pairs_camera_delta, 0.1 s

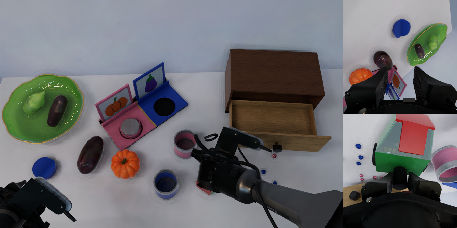R 133 119 815, 23 3 97, -90 -36 23, 26. L -306 169 672, -11 -17 98, -70 -68 -20, 38. Camera 855, -2 -49 -87

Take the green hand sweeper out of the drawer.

R: position x=+1 y=+6 z=+10 rotation rx=-0.4 ry=-0.2 rz=+0.6 grip=-17 | L: position x=+0 y=+0 z=+0 grip=-1
